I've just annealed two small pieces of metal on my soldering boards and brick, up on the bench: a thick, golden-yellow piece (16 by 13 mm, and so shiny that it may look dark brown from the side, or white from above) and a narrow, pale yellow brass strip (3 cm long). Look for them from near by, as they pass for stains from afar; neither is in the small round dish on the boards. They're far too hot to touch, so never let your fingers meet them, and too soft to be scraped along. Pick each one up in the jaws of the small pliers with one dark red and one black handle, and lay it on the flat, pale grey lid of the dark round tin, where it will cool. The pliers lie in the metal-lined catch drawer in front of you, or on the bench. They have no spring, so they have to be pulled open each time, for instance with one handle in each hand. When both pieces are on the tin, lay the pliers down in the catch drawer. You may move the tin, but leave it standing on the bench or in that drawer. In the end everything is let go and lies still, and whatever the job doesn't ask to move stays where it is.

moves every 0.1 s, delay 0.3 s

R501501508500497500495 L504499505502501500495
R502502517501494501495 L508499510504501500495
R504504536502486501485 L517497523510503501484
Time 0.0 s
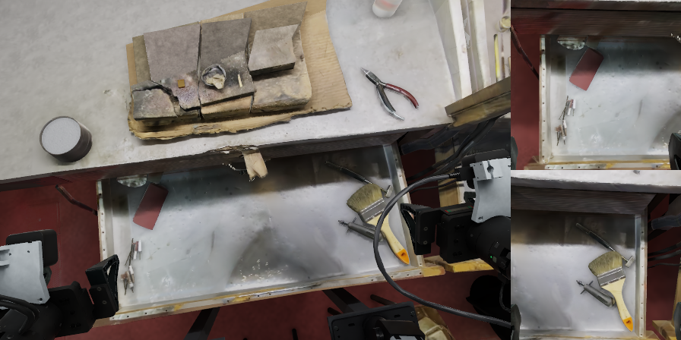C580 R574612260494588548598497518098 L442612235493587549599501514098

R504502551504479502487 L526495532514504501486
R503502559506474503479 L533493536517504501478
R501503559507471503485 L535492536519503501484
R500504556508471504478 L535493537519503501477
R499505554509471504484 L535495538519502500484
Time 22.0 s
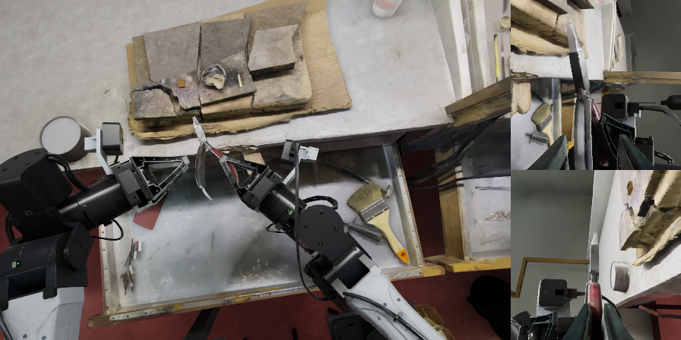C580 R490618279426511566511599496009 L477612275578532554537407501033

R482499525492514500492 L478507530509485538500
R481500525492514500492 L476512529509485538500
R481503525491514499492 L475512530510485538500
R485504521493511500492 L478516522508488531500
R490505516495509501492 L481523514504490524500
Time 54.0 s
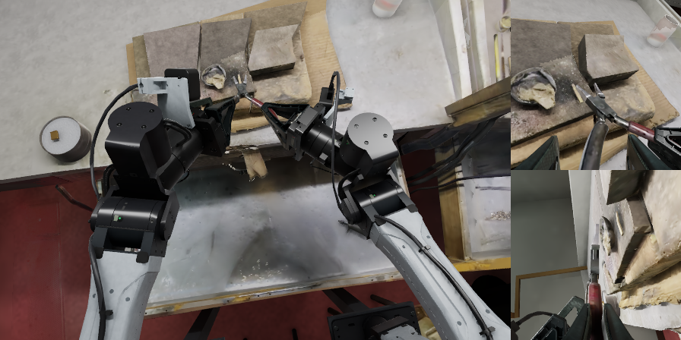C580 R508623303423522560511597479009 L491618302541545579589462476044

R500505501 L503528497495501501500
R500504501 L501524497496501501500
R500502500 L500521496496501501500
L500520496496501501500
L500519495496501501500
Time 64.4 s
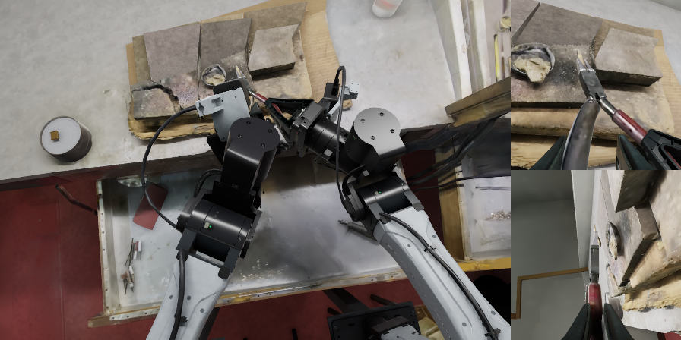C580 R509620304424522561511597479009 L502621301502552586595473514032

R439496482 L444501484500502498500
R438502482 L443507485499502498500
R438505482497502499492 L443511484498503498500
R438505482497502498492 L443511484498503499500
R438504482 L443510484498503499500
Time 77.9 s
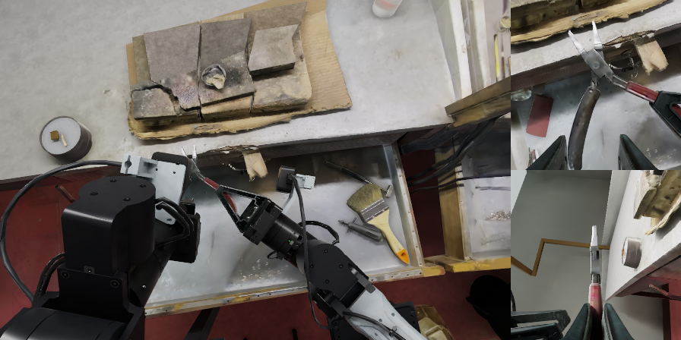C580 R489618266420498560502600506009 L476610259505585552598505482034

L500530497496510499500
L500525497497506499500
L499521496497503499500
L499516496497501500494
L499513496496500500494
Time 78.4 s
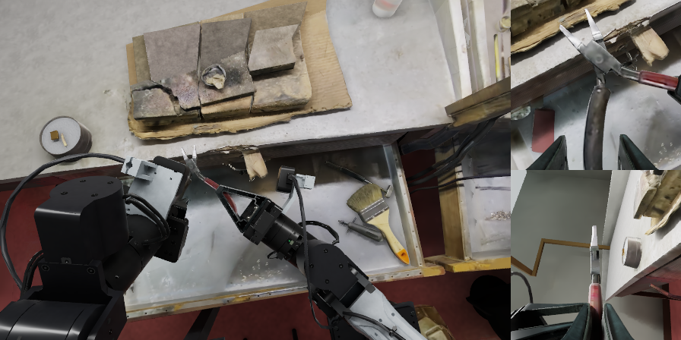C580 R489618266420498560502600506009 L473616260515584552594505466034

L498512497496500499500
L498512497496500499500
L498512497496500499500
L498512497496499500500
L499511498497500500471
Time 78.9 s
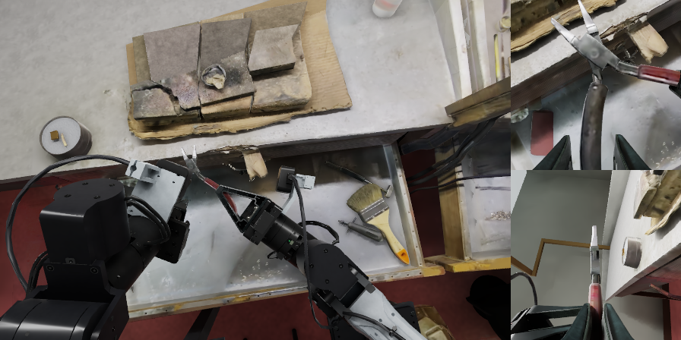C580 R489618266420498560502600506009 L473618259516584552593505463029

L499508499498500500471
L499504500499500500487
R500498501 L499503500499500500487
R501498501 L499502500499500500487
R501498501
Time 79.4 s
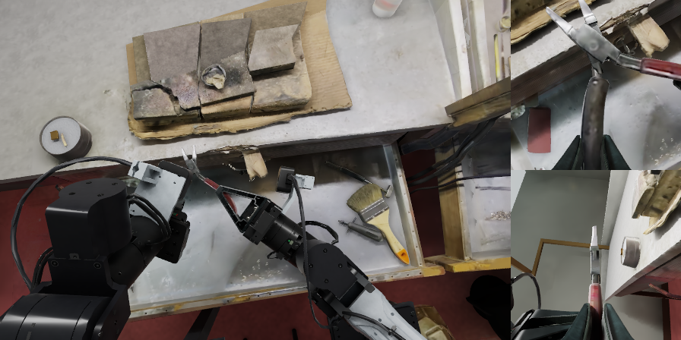C580 R489618266420498560502600506009 L473620259516585550593503463013

R501498501
R501498501
R501498501
R500498501
R501498501
R500498501
R500498500
R500498500
R500498501
R500498501
R500498500
hold
R500498500500500500525
R500498500500500500525
R500498500500500500518
L502496501
L502495500
L501495500
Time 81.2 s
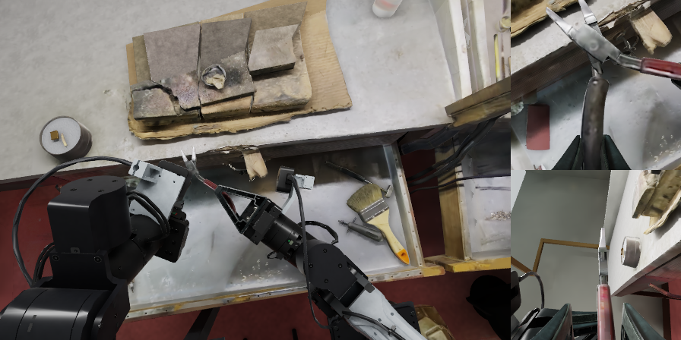C580 R489618266420498560502600506033 L472622259516586548593503463013

R512499493 L502495500
R523499486 L501496500
R540502476 L501501500
R552506472 L499507499
R558506472 L499523495500501501490
R557508473499497499500 L499535493
R555511477498496498500 L498552489498504501490
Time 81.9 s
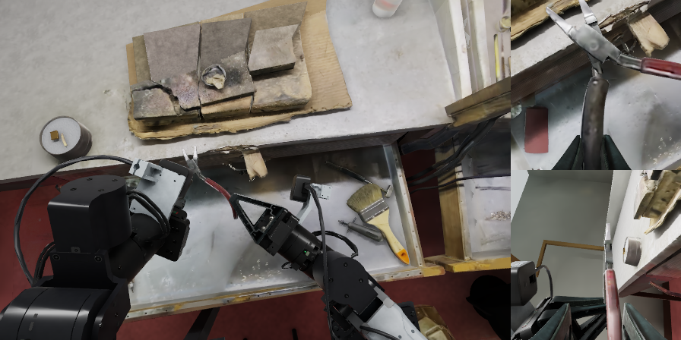C580 R498616261421497561501600507034 L473622259517586549593502463013

R554511478498494498500 L497564486497506501490
R538511482497493499500 L495572482495508501490
R522513484496491499500 L496573481495510501490
R505517487495490499500 L497571480495511500490
R498520491494492499500 L498570480496512500490
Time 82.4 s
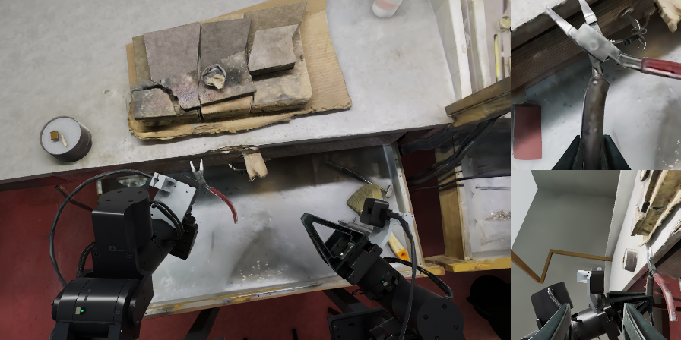C580 R526612254425494566502599511034 L471643257516587547592503461013

R495520493493493499500 L498572481496511500490
R496518496494496499500 L499577482494511499490
R498517498494497499500 L501574483493509499490
R498517499494498500500 L502567485494508499490
R499514499495498500500 L503552489496506498490
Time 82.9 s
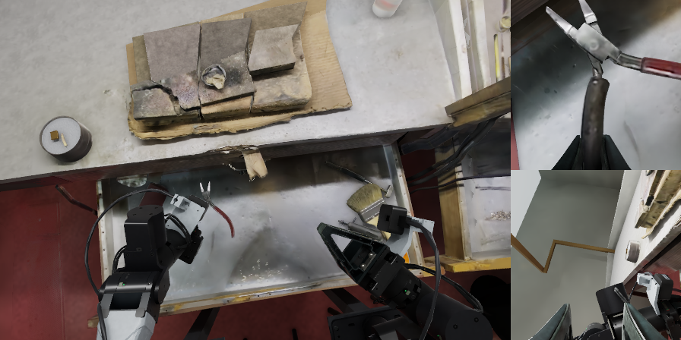C580 R530611250421493562501599512034 L468673251519589542588504452013

R499509500497499500500 L502543490496504498490
R499504500 L502530492497503498490
R500502501 L503521493497503498490
L503512494498502498490
L502508495499502497490
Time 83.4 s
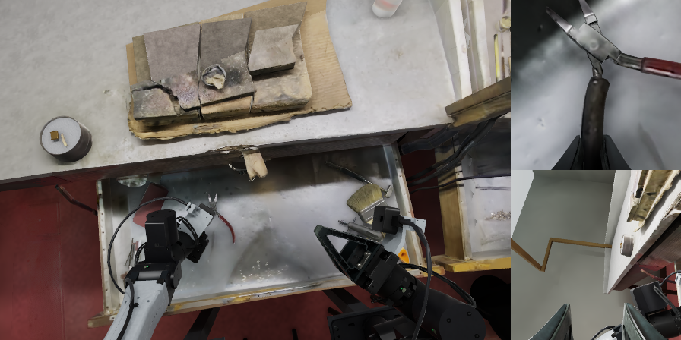C580 R529615249420496560501600507034 L468696247520591537585503447013

L502506495499502497490
L503506495498502497490
L503506495498502498490
L503505495498502498490
L502504496
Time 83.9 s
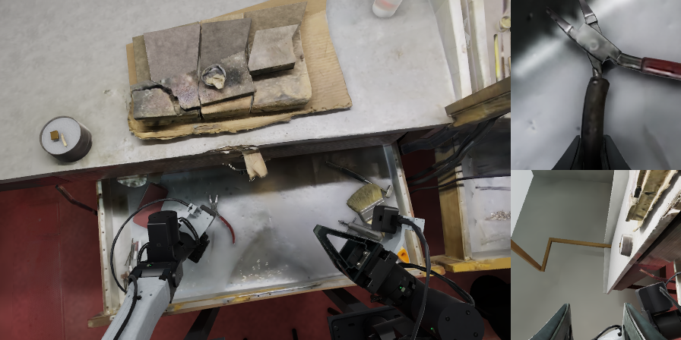C580 R529616250420497560501600507034 L468699247520591537585503447013

L502502498
L501502499
hold
hold
hold
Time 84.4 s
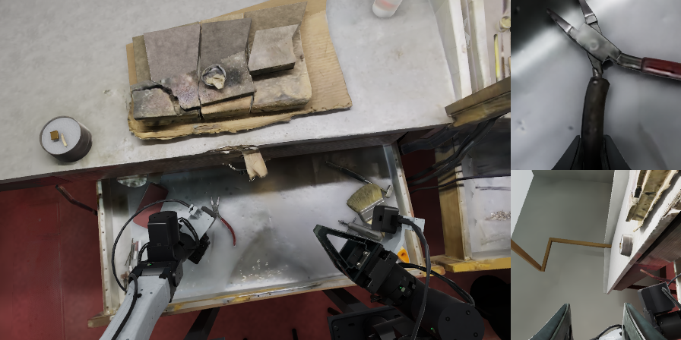C580 R529616250420497560501600507034 L468700246522591535584501445013

hold
L500501500
L500502500
L500502500500499500514
L500502499500499500509
L500502498499499500507
L500502498
L499501499
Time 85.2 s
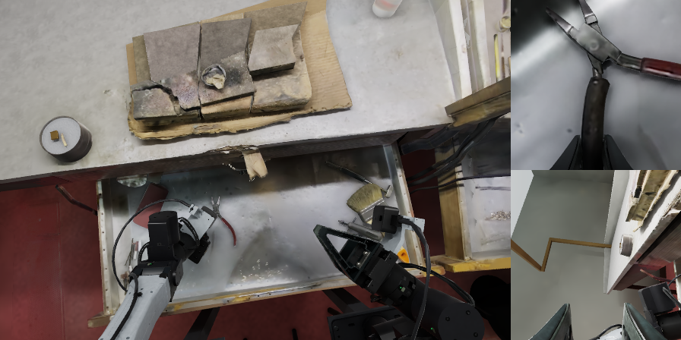C580 R529616250420497560501600507034 L468701246523591536584501445019

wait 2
L500500499499500500517
L499499499499500500517
L499492499500500501513
L497485499500499502505
L495469500
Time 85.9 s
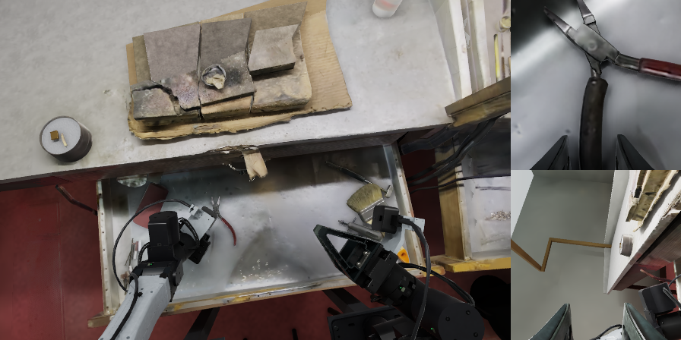C580 R529616250420497560501600507034 L469701246524590535583500445035

L494453504503499502500
L491439512508499502500
L490434516511500502500
L490435512510500502500
L491437508509502502500
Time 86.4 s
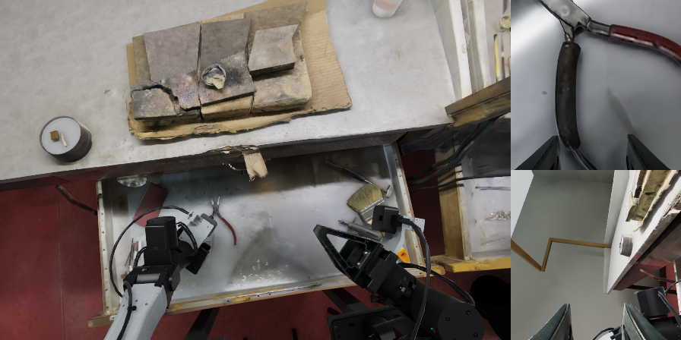C580 R529616250420497560501600507034 L469695239524593527584494446043

L493448509509502502500
L495458511510503502500
L497472510508503502500
L498478510508502501500
L498481511507502501500
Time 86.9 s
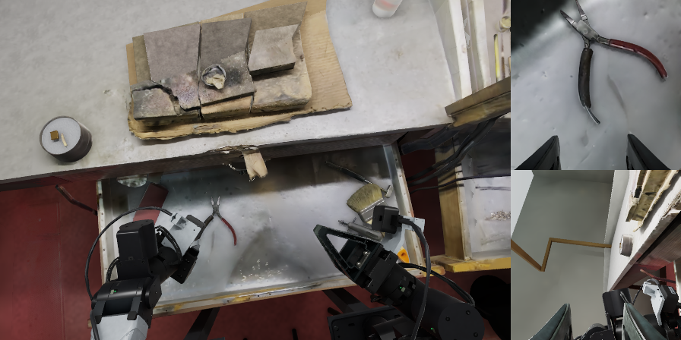C580 R529616250420497560501600507034 L466676238523593529585496447043

L499481511507502501500
L499482511507502501500
L499482511507502501500
L499485509506502501500
L500491505504501501500
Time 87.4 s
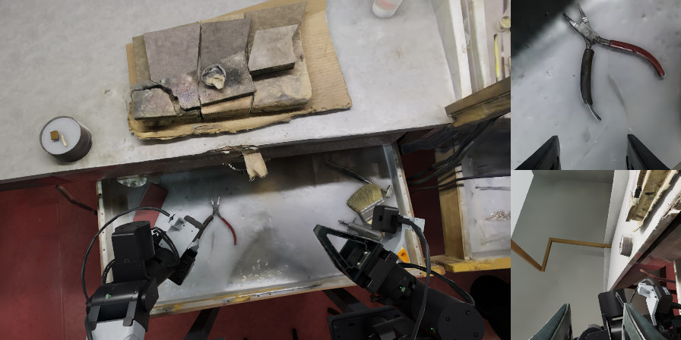C580 R529616250420497560501600507034 L465674238523593530585497447043

L500497502
hold
hold
hold
hold
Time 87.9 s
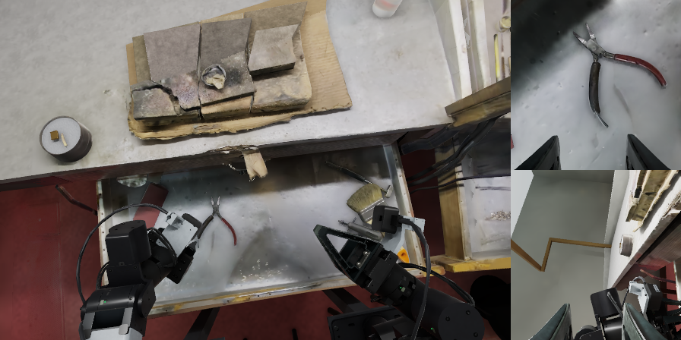C580 R529616250420497560501600507034 L465670241523591535584500446043

hold
hold
hold
hold
hold
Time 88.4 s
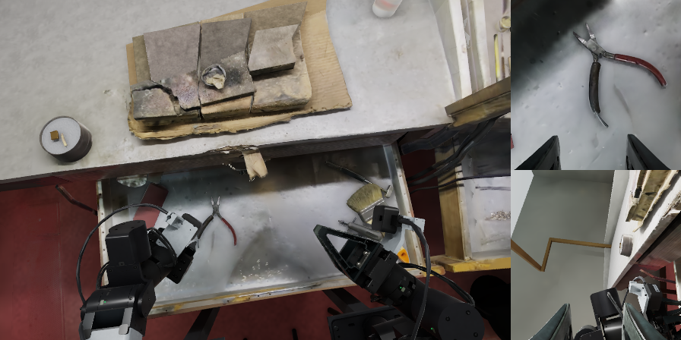C580 R529616250420497560501600507034 L465670241523591535584500446043

hold
hold
hold
hold
hold
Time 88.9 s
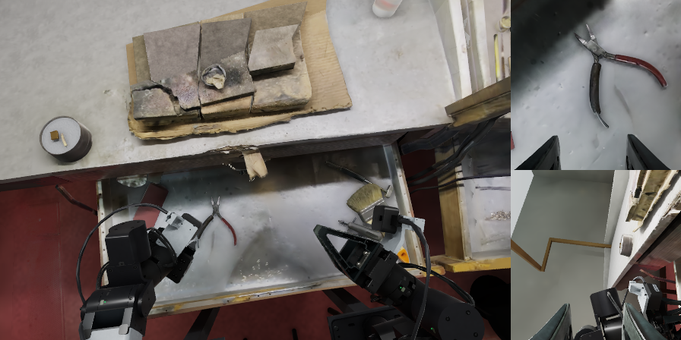C580 R529616250420497560501600507034 L465670241522591536584501446043

done
